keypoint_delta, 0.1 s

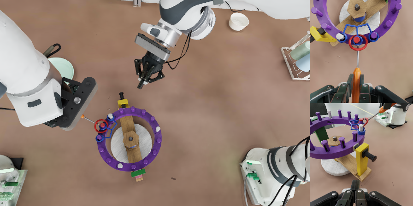R 3 552 305, -41 66 -63, -84 -1 54, 3. L -191 481 162, 6 100 0, -37 2 -93, 16. Camera 706, 10 92 39, 99 -10 0

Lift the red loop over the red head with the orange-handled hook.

R500500500496500502504500498 L511490500497500513484502485
